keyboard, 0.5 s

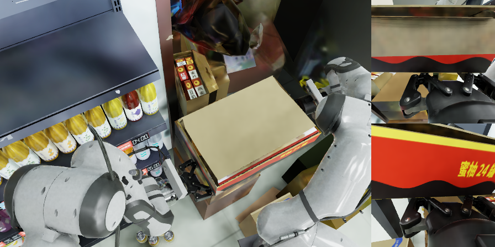R 350 1010 592, -94 16 -32, -33 -5 94, 88. L 97 1020 366, 88 16 45, 46 -2 -89, 89. Camera 660, 0 87 49, 100 0 0

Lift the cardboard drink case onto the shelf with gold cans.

R> a1 r2 L> r2
